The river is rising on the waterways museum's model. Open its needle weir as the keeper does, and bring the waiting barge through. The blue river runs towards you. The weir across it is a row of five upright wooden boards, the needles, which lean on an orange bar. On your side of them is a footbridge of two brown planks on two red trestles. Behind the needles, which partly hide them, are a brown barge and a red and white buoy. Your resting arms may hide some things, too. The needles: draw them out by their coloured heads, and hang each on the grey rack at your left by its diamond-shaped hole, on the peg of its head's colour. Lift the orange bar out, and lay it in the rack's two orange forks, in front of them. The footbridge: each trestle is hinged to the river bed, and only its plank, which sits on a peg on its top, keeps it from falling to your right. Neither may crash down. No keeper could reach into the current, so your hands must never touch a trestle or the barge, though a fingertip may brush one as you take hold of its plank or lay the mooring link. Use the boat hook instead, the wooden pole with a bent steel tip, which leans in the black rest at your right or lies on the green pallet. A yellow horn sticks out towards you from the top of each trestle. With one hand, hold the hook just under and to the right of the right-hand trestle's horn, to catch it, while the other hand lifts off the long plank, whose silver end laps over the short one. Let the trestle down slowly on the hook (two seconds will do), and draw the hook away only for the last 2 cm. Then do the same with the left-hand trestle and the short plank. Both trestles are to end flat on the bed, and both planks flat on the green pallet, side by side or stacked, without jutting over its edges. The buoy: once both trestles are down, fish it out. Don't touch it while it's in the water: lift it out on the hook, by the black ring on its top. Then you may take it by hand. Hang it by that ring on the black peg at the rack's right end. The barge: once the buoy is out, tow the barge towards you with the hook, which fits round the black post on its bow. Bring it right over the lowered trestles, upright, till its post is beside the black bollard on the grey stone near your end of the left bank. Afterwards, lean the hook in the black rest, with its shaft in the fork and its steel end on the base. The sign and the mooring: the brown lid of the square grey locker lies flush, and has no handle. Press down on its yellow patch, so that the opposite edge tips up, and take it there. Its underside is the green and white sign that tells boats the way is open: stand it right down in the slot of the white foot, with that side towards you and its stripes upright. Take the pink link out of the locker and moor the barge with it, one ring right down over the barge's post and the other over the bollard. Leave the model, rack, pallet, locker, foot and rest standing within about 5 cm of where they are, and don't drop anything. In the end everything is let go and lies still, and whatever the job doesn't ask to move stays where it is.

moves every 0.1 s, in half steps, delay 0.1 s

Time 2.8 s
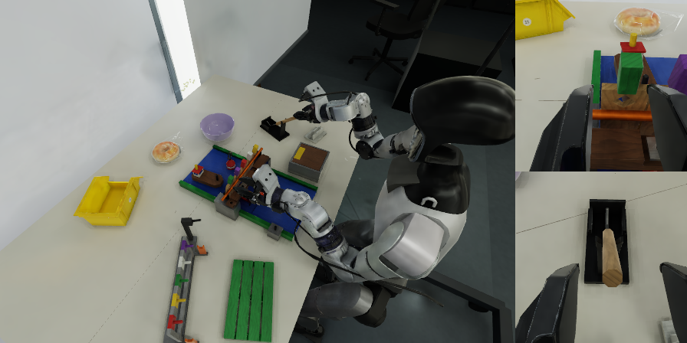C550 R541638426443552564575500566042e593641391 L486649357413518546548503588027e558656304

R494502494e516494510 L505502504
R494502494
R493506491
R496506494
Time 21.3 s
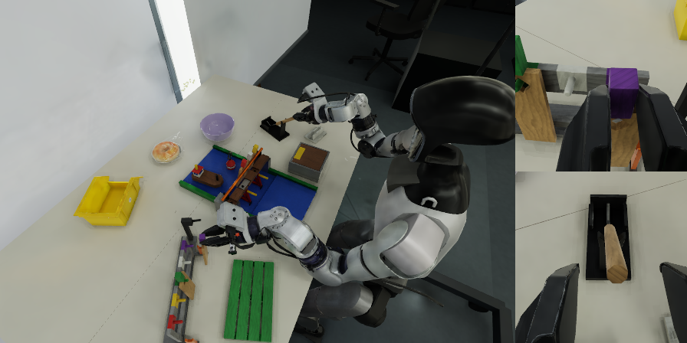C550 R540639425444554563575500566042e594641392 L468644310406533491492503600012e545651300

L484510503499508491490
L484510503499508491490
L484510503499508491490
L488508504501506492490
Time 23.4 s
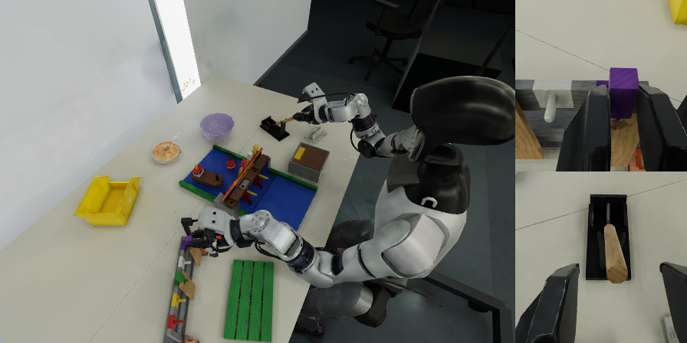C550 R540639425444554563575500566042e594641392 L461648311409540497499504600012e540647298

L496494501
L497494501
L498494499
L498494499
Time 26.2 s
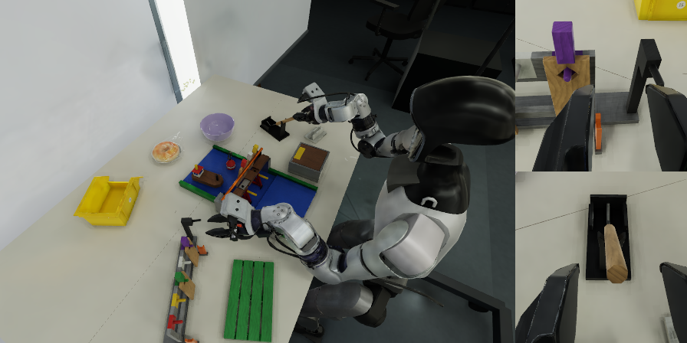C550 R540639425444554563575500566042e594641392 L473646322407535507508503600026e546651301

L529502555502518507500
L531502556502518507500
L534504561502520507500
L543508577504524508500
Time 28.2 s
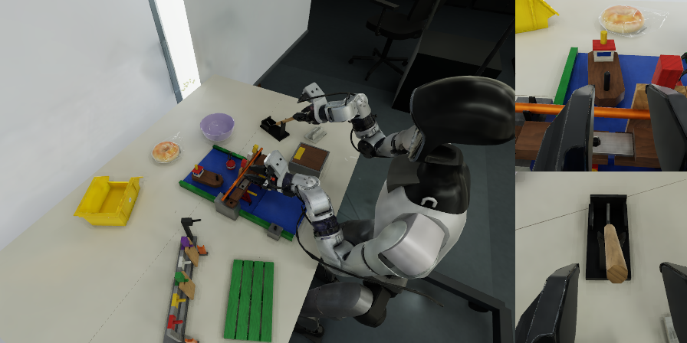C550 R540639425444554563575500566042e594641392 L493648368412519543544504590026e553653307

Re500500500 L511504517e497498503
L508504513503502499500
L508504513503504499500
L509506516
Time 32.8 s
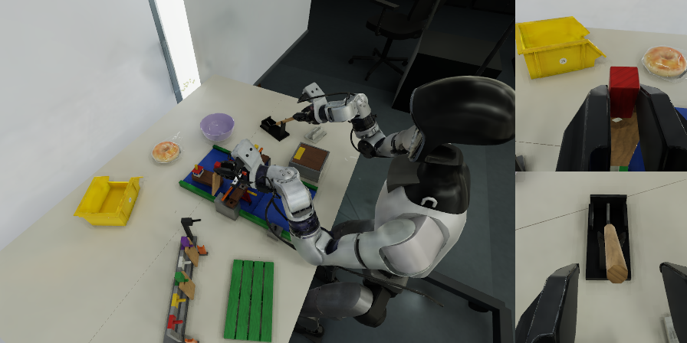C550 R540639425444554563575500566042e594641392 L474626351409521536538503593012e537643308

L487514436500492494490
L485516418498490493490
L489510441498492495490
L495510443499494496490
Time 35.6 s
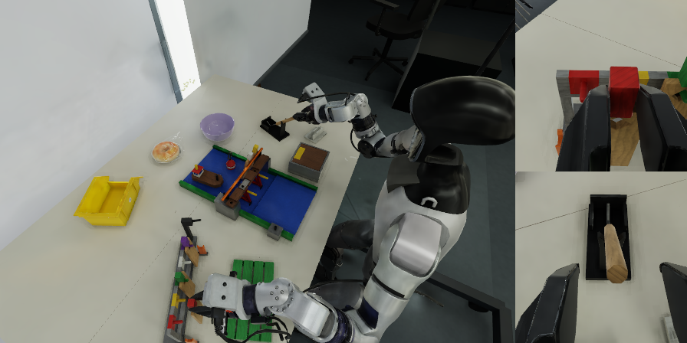C550 R540639425444554563575500566042e594641392 L469643276407538501501501600012e551642265

L488510474497496497490
L490510475
L490510475
L491508478498496499490
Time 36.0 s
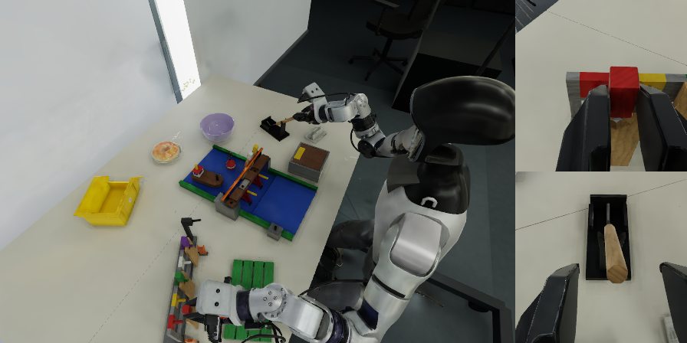C550 R540639425444554563575500566042e594641392 L467645274408539500500501600012e551642265

L493506478496494499490
L496502482
L499500485
L500496487
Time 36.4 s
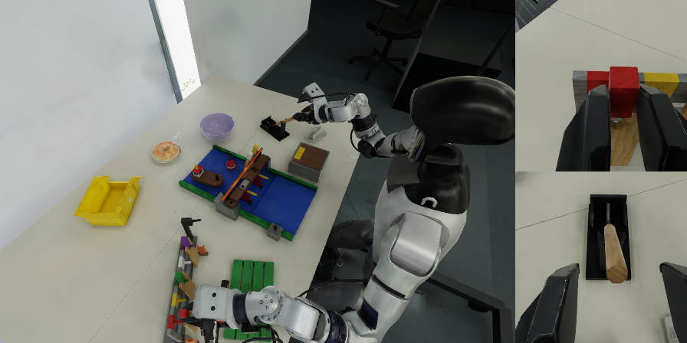C550 R540639425444554563575500566042e594641392 L466647273408540499499501600012e550642265

L500496487
L500496487
L500496487
L501498490
L501498492
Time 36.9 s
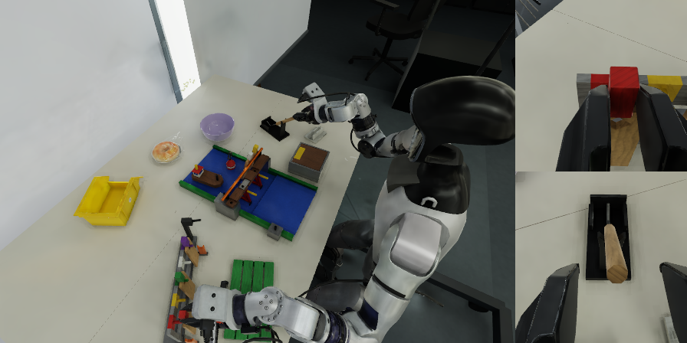C550 R540639425444554563575500566042e594641392 L466646272408540498499502600012e550641264

L500498494
hold
hold
hold
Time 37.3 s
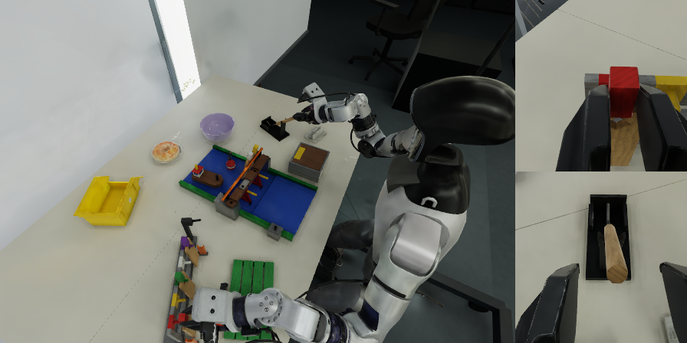C550 R540639425444554563575500566042e594641392 L466646271408540497497503600012e550641264

hold
L497504501
L494508500
L495508502
L497508503
L492504504
L487506502
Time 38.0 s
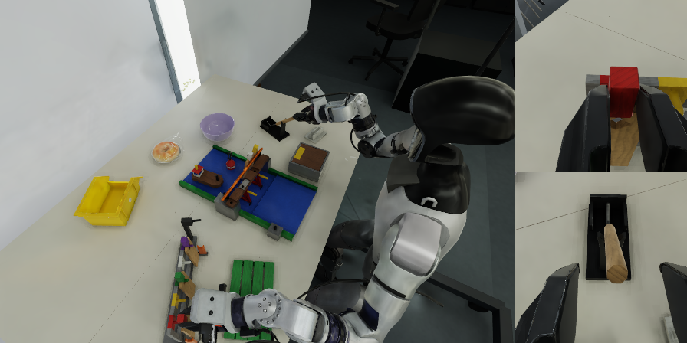C550 R540639425444554563575500566042e594641392 L465647271408539497497502600012e550641264

L487504502
L486502504
L485500505
L488500504
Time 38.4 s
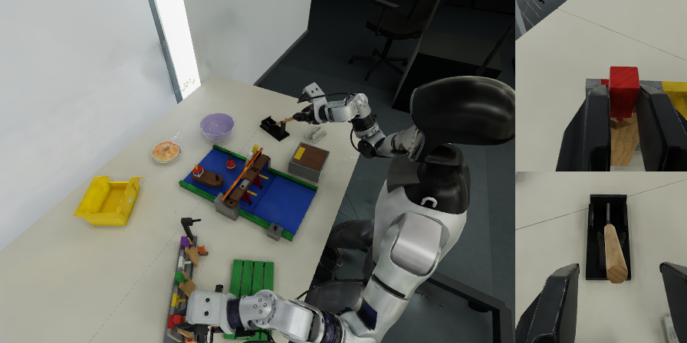C550 R540639425444554563575500566042e594641392 L463648271408540497497502600012e549640265

L492500504
L497500503
L497498503
L497496503
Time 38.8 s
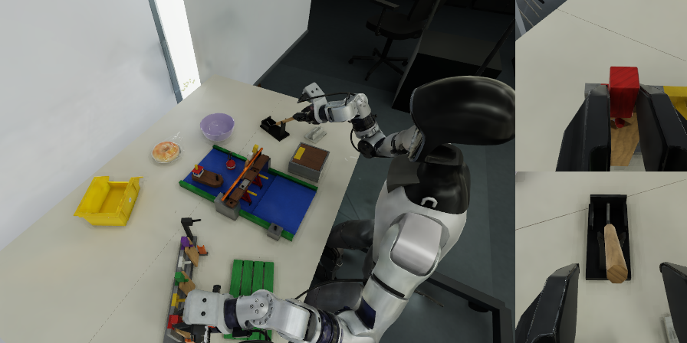C550 R540639425444554563575500566042e594641392 L462648271408540497497502600012e548640265

L499498504
L499498504
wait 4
L494502500
L485504499
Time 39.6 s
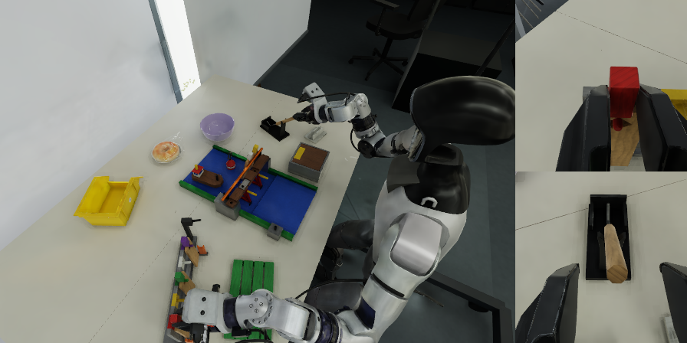C550 R540639425444554563575500566042e594641392 L462648271408540497498503600012e548640265

L488506498498498499515
L493504495498498499515
L499502497498498499512
hold
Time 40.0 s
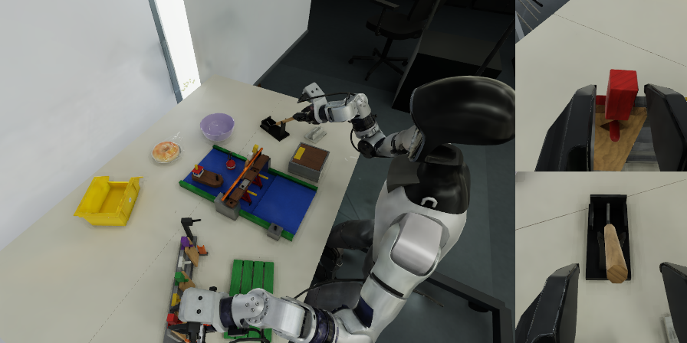C550 R540639425444554563575500566042e594641392 L460648271408540497498503600026e547640265

hold
hold
hold
L527496501
L556492503
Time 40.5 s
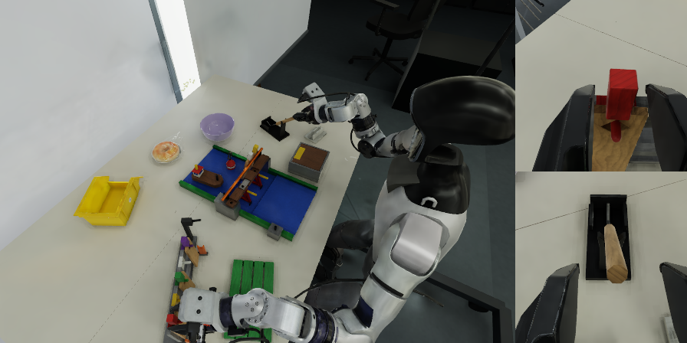C550 R540639425444554563575500566042e594641392 L460648271408540496497504600026e548640265

L564488534502506501500
L553486559503512503500
L542492568502514505500
L536498572503514503500
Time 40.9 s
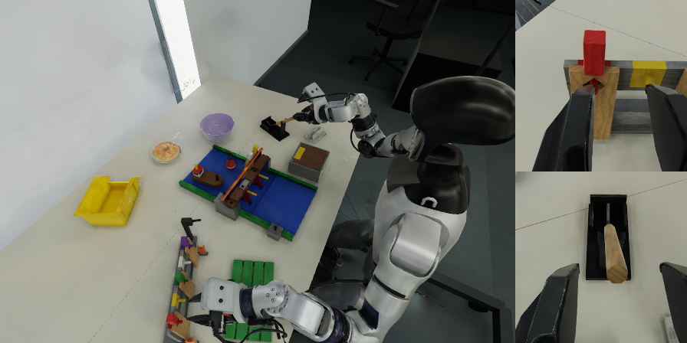C550 R540639425444554563575500566042e594641392 L469646276408539498500504600026e552644266

L531502579501514503500
L530504587501516503500
L523504561502512501500
L522506563502514501500
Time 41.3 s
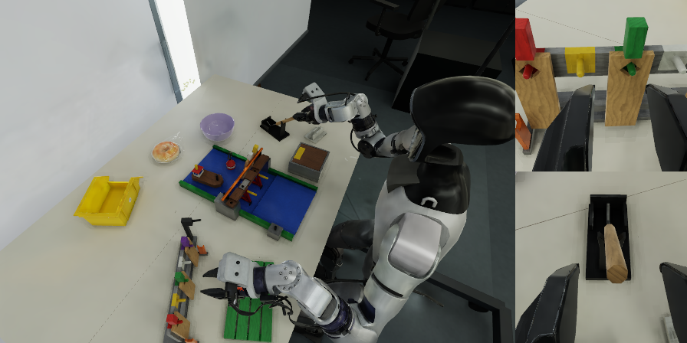C550 R540639425444554563575500566042e594641392 L474645289407536505506503600026e553647270

L524506570502514501500
L530506587501518503500
L522504563499512502500
L522506563499512502500
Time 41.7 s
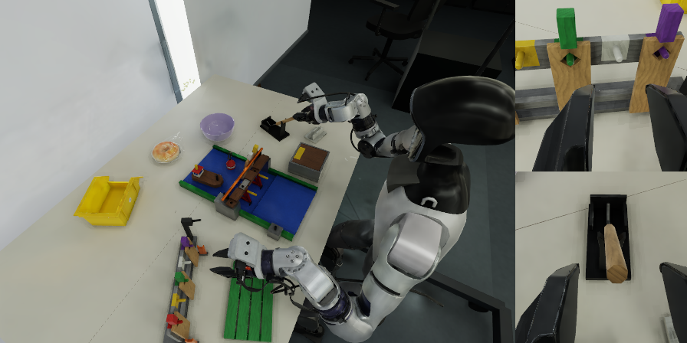C550 R540639425444554563575500566042e594641392 L478645302407534513515502599026e553650275

L524506570501512503500
L530506587502516501500
L522502563502512501500
L522504563499512502500
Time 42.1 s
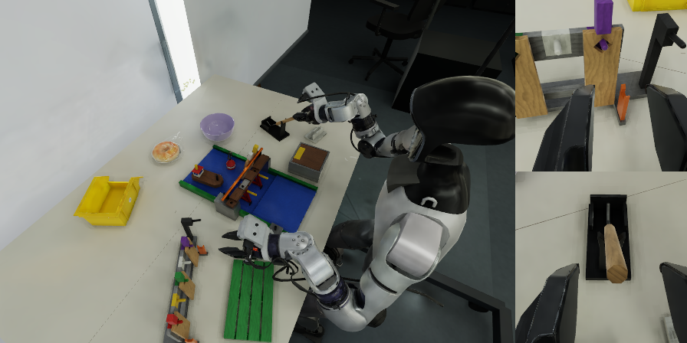C550 R540639425444554563575500566042e594641392 L481645312407533519520502598026e553652279

L524506570499514502500
L530504587503516503500
L522504563501512503500
L522506563502510501500
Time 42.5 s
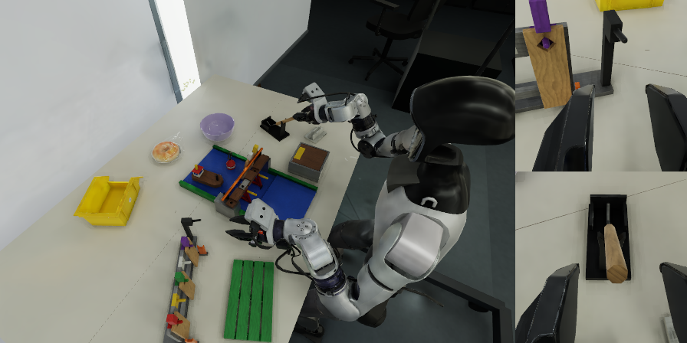C550 R540639425444554563575500566042e594641392 L484646323408531525527502596026e552653284

L523504572501510503500
L528506588502512501500
L522508563500510500500
L521508565500510500500
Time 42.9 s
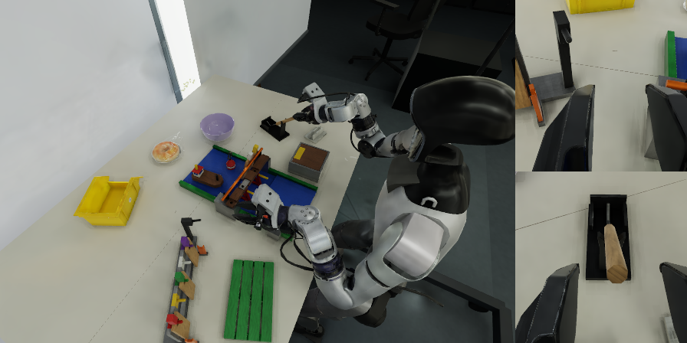C550 R540639425444554563575500566042e594641392 L487646334409529529531502595026e551654290

L523508572502510501500
L529508591502512501500
L523508566502508501500
L523506566499508502500
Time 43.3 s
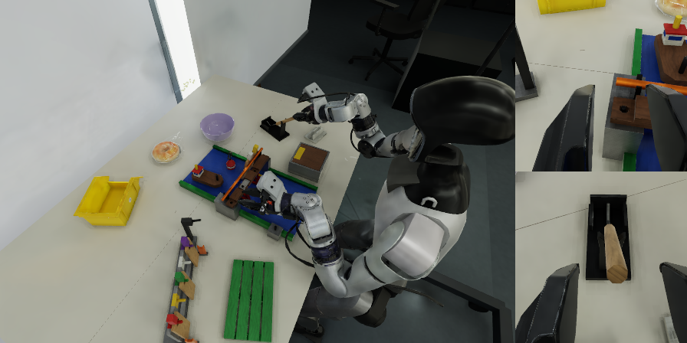C550 R540639425444554563575500566042e594641392 L490647345410529533535502594026e551654296

L525506573501510503500
L530506589501512503500
L523504566502510501500
L525504566502510501500
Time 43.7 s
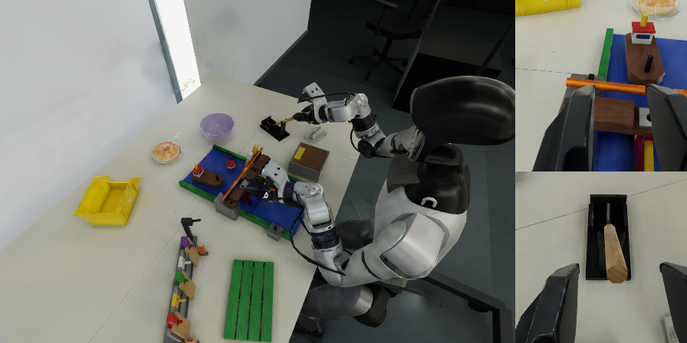C550 R540639425444554563575500566042e594641392 L493648356411528536539503592026e551653302

L526504575501512503500
L530502587503512503500
L527502567501510503500
L524502557502510501500
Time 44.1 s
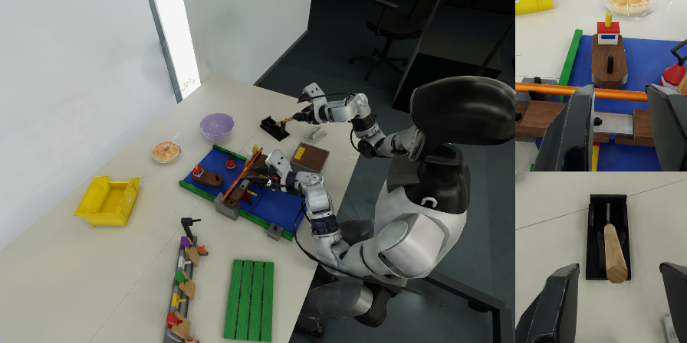C550 R540639425444554563575500566042e594641392 L496649368412527540543504590026e551652308

Re500500500 L518498538502508501500e498494516
L519496543504508501500
Re500500500 L518496532504506501500e494492511
L520498535502508501500
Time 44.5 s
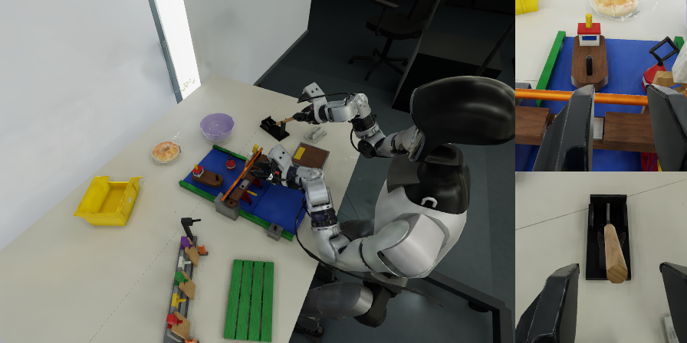C550 R540639425444554563575500566042e594641392 L497650373413526541544505590026e550651311

L521496537502508501500
Re500500500 L518496532503508499500e499494515
L519496530504506499500
L518494528504506499500
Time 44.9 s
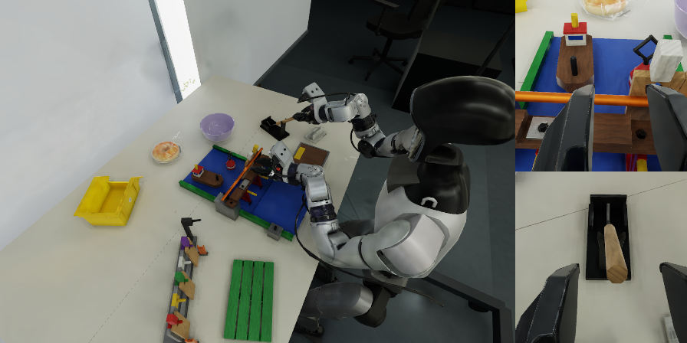C550 R540639425444554563575500566042e594641392 L498650376413526543545505589026e550650312

L519494530504506499500
Re500500500 L517492525504506501500e496494511
L517492525502506501500
L518494528502506501500
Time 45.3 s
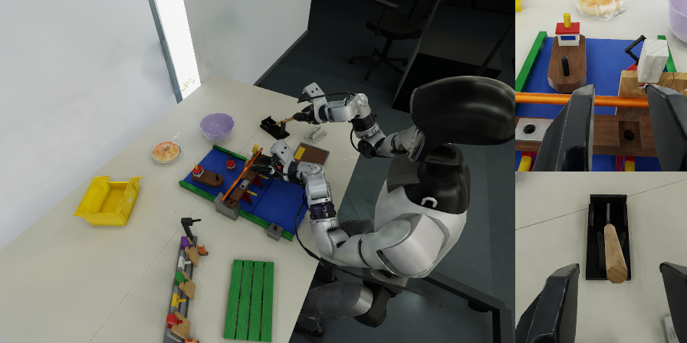C550 R540639425444554563575500566042e594641392 L498650378413525543546505589026e549649314

L519496530503508499500
L517494525504506501500
L516490521504506501500
L515490516504506501500
